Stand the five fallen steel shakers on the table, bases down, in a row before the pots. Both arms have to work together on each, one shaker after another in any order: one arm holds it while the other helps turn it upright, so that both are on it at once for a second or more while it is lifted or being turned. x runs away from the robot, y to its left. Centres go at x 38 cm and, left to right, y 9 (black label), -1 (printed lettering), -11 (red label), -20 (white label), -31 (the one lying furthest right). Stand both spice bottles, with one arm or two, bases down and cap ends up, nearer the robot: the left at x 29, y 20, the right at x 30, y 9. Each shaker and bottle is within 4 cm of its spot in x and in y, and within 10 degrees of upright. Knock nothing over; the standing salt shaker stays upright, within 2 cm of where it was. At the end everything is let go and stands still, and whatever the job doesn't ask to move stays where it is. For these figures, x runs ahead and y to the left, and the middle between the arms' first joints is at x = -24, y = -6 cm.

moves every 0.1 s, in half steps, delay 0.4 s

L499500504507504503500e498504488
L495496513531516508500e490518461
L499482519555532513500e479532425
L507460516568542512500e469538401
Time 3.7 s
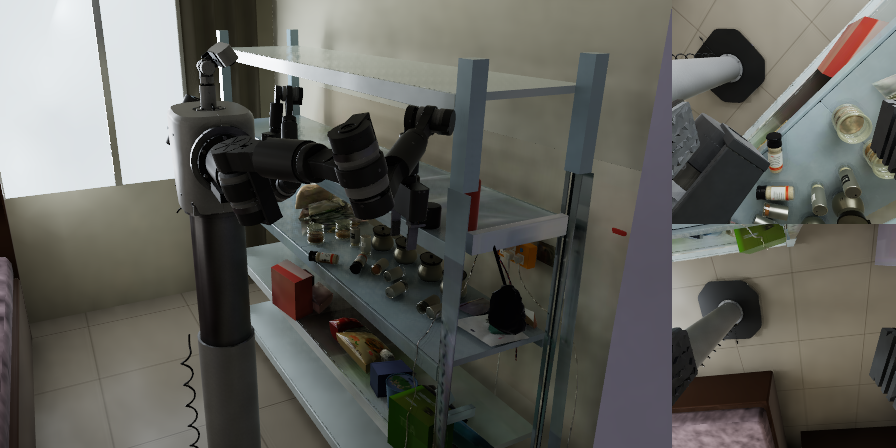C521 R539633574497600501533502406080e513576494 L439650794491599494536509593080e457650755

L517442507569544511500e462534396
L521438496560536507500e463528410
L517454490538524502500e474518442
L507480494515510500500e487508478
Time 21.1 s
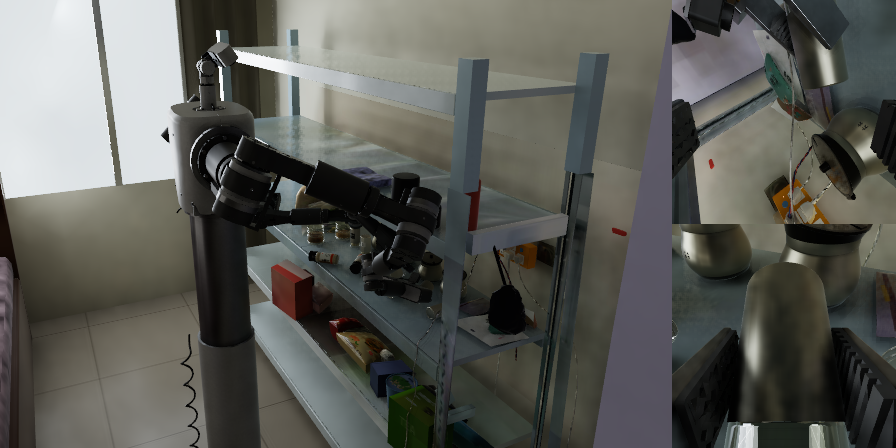C521 R569715673559537571577500436039e541628561 L561698686563543435502582557080e432678752

R495508496
hold
hold
hold
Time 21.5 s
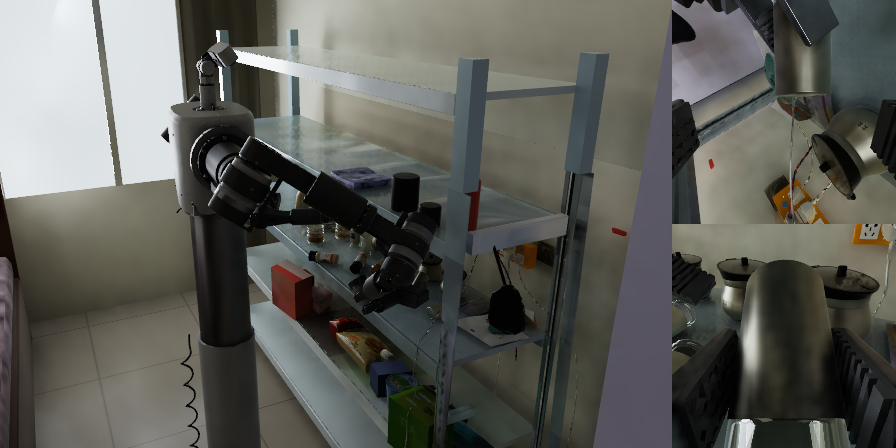C521 R565711675557515581582500443039e536639556 L561698686563543435502582557080e432678752

hold
L504508495499500502478
L508516490500498504478
L510520487502496505491
L511518483
L511518483501496503500
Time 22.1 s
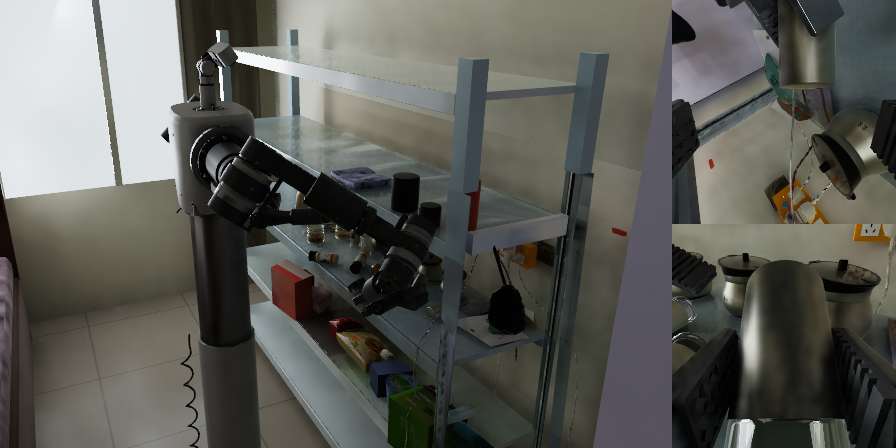C521 R565712674557514581582500443039e536640556 L561699686563544435501582557074e432678751

L511518483500496504500
L511516483500498504500e516488498
L513516484501498503500e518488499
L515516484
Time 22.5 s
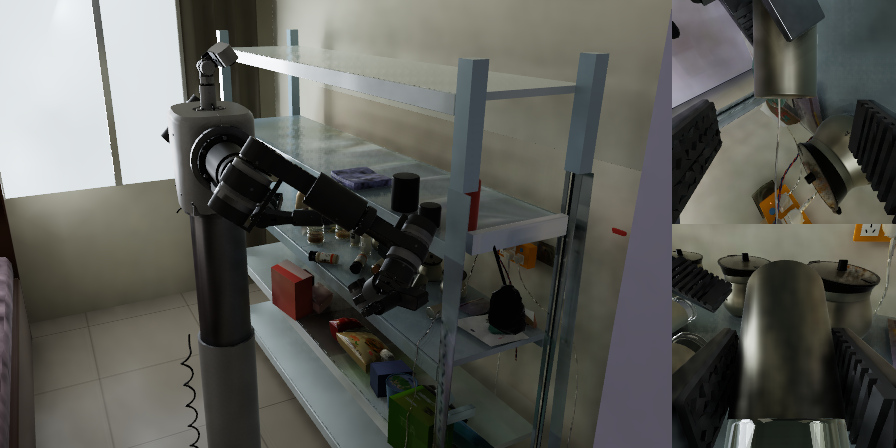C521 R565712674557514581582500443039e536640556 L564704685563546438497582558059e434676750

L514514482
L516512483500500500493
L516512481500500500493
L510506487500500500472
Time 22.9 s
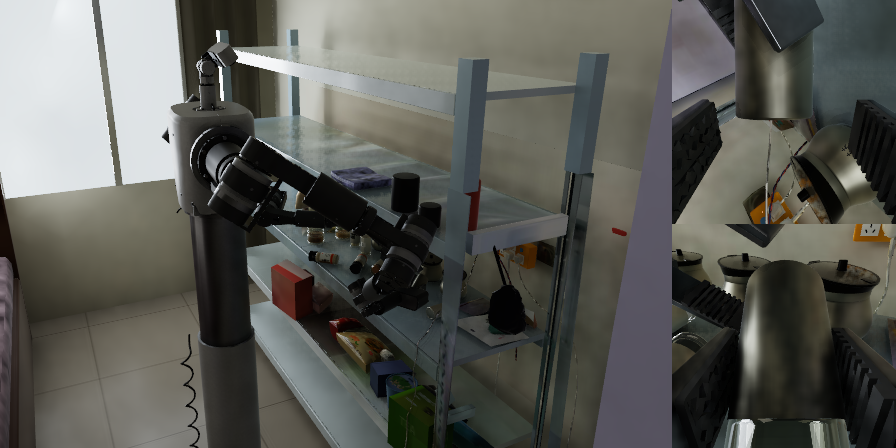C521 R565712674557514581582500443039e536640556 L566708682563548440494581558059e437674748

L502502494500500500474
R500500500500500500509 L500500500500500500488e506498513
L500500500499500502489e507498516
R500502504497500503500 L500500506508504486489
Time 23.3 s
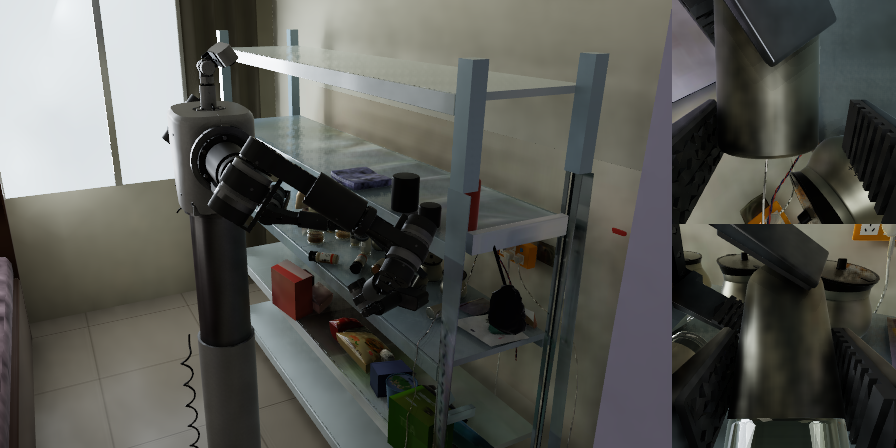C521 R565712674557515581582500442039e536640556 L569710678563548439494581558046e440672745

R501504509491498505500 L502496512514508471490
R503502514489496506500 L497500512515508469490
R503502514488496508500 L496500511515510469490
R503502514491498507500 L496500509516512472490
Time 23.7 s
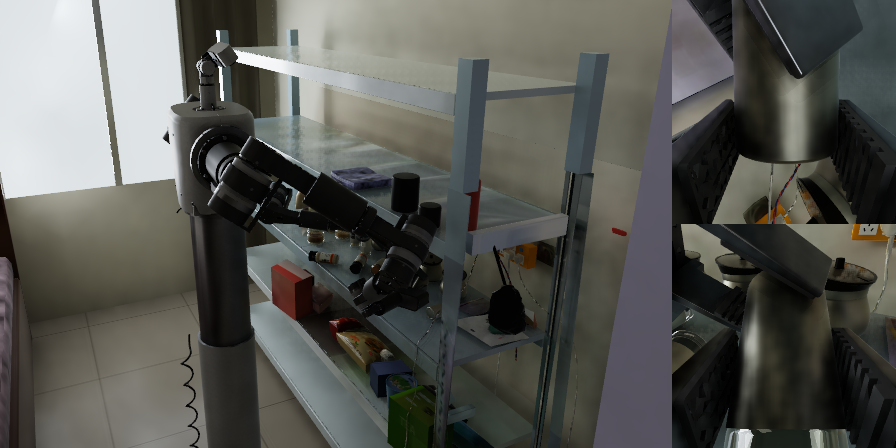C521 R566712674557515581582500442039e536639556 L569709677564547439497581559039e440672745

R503500514491498507500 L496500509517510473490
R501502513488496508500 L496498509517512473490
R503500514489496506500 L496500509517514474490e497504518
R503500514491496507500 L498500510519514475490e501500520
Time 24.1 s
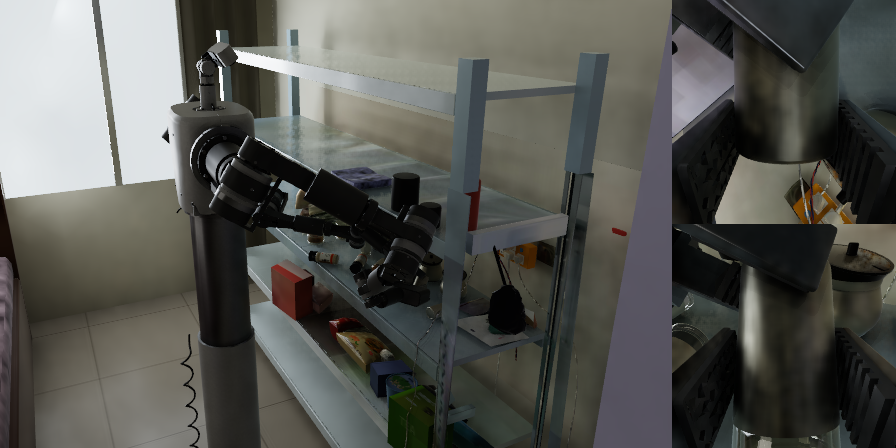C521 R566713676554525580583500444040e539634558 L569708679570538439520571567039e436675746

R501502513491496507500 L498500510520514476490
R503500514489496506500 L496498509520516476490
R503502514489496506500 L497500507522518477490
R504500517489498506500 L499498508522516478490
